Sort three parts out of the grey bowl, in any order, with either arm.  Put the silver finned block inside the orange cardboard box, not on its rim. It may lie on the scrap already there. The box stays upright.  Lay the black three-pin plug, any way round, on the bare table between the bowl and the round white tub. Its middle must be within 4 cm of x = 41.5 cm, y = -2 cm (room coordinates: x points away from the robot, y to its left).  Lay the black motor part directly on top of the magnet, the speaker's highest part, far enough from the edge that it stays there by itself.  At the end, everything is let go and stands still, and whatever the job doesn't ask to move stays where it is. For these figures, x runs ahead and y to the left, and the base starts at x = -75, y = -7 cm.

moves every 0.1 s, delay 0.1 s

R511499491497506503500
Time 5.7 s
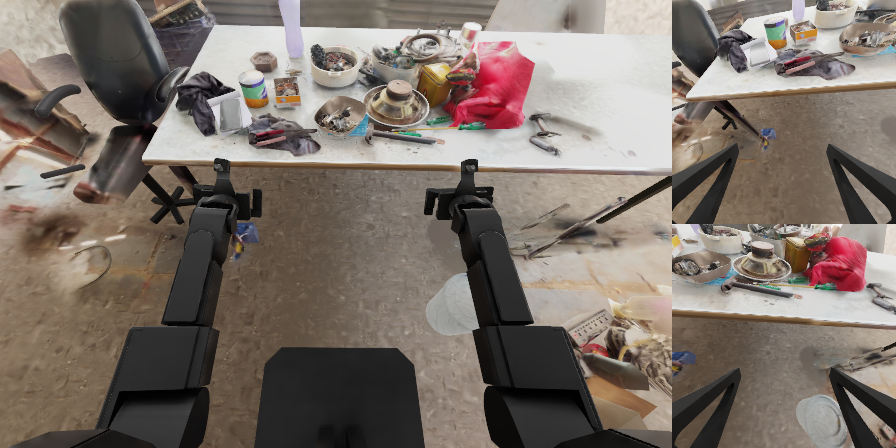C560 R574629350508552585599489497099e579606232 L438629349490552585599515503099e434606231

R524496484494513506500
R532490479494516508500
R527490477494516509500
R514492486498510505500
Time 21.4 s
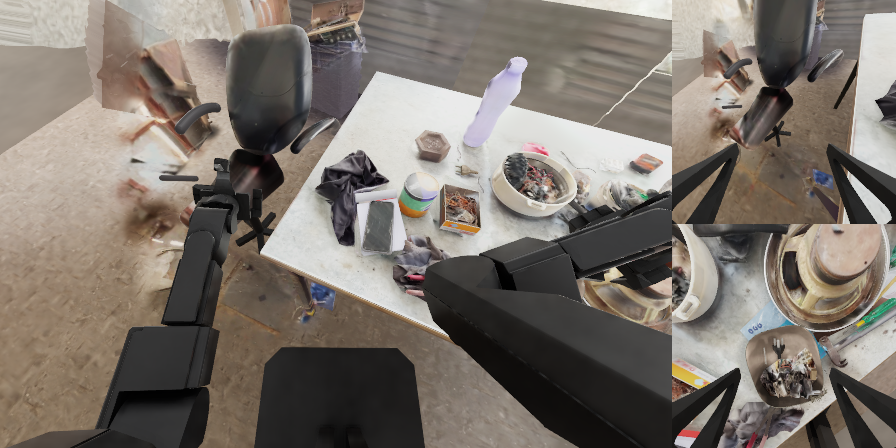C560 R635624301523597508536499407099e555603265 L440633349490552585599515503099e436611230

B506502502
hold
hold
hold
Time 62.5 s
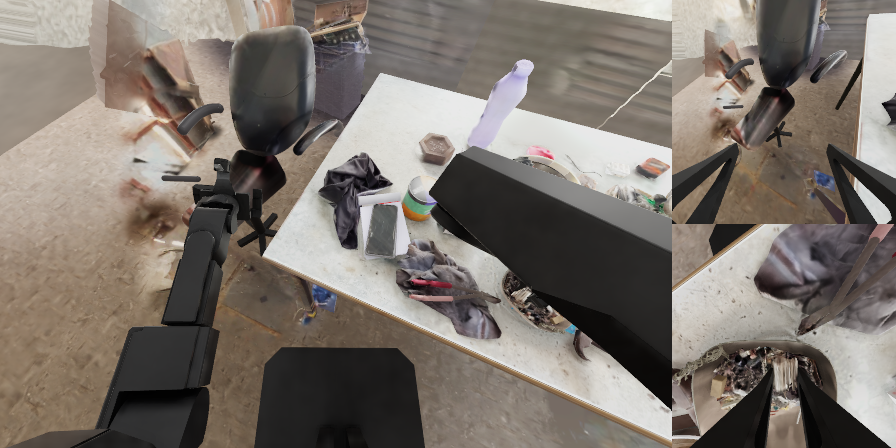C560 R610649287481597487443500582025e547577295 L440633348490552585599515503099e436611230

R500500500500500500477
R500500500500500500477
R500501500500499500477
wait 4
R500495501
R501489501
R501474505500503500490
R502460509500506499490
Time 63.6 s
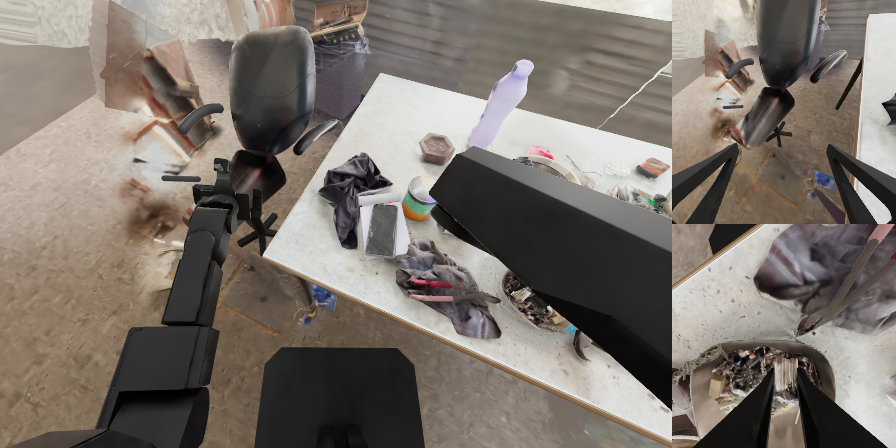C560 R610649287480597486442500582024e547576295 L440633348490552585599515503099e436611230

R500461524501510498490
R494471535501512498490e492460523
R488482537501510500490e491464518
R480489544503509502490
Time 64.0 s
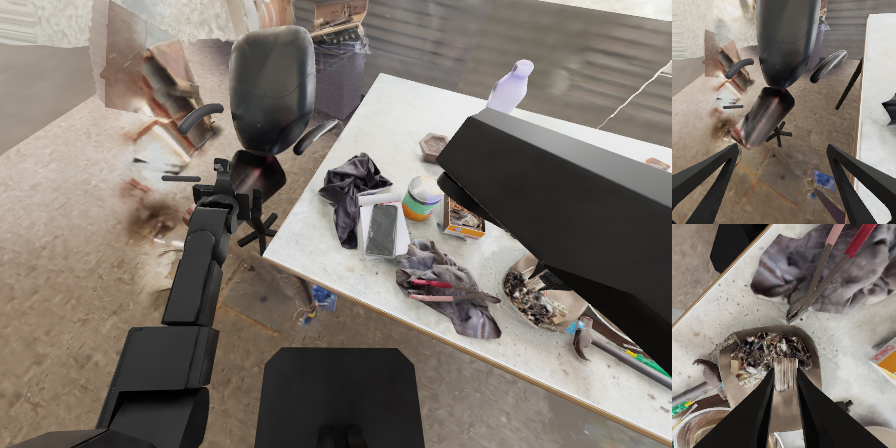C560 R612637292481597487457504590024e547567301 L440633348490552585599515503099e436611230

R478495546503508502490
R476498548503507502490
R481496538503503502490
R482495540503504502490
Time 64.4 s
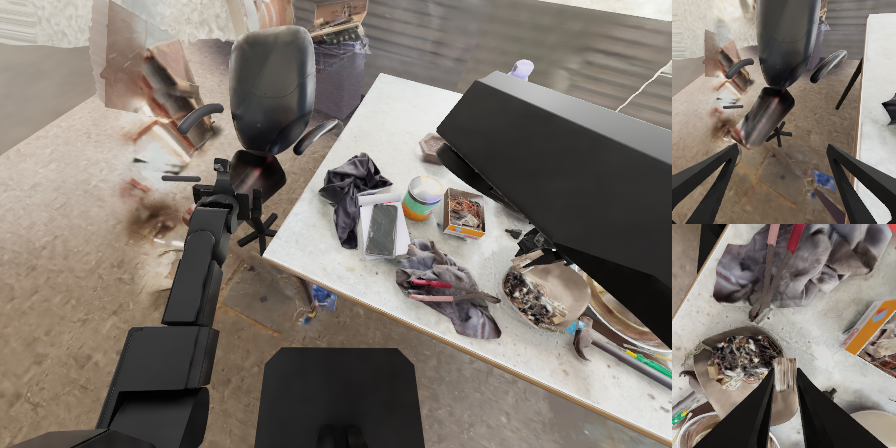C560 R607637305479597490470504595024e544560305 L440633348490552585599515503099e436611230

R481496540502508501490
R478495550504507501490
R480494541504503501490
R480494540504503502490e491496500
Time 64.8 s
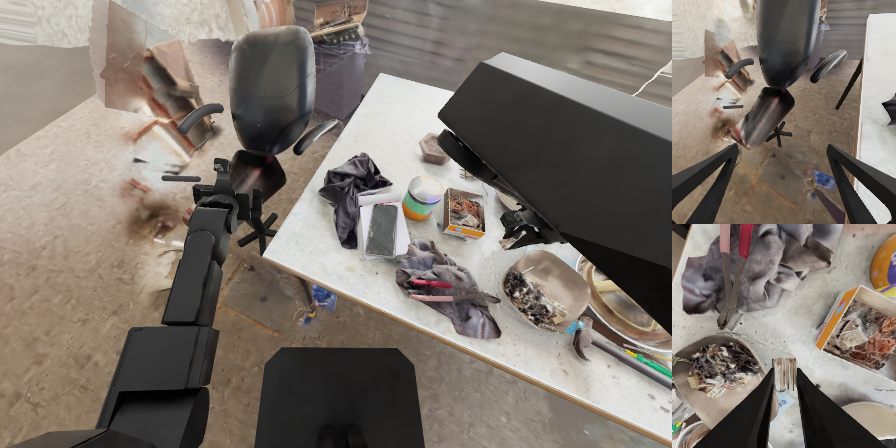C560 R604637316479598493483504598024e543556306 L440633348490552585599515503099e436611230

R480495540502508501490e492499499
R481495546502506500490
R482495538503502501490
R484496535503503501490
